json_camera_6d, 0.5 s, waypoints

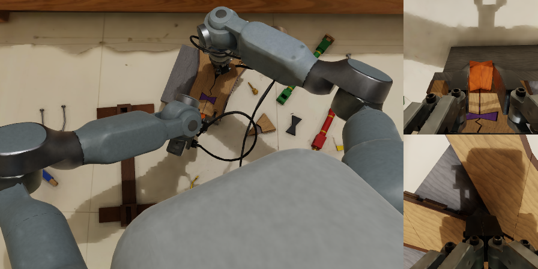R 51 -201 1160, 0 21 98, 41 89 -19, 0. L -10 -39 1122, 14 -2 99, -93 -35 12, 23. Camera 1203, 0 -22 -98
{"right": {"position": [0.051, -0.201, 1.160], "rotation": [0.911, -0.404, 0.090, 0.413, 0.890, -0.194], "gripper": 0.000}, "left": {"position": [-0.010, -0.039, 1.122], "rotation": [-0.342, 0.937, 0.071, -0.929, -0.349, 0.123], "gripper": 0.023}}

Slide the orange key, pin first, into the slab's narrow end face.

{"right": {"position": [0.050, -0.196, 1.160], "rotation": [0.912, -0.401, 0.089, 0.411, 0.890, -0.196], "gripper": 0.000}, "left": {"position": [-0.010, -0.040, 1.122], "rotation": [-0.342, 0.937, 0.073, -0.930, -0.348, 0.120], "gripper": 0.000}}
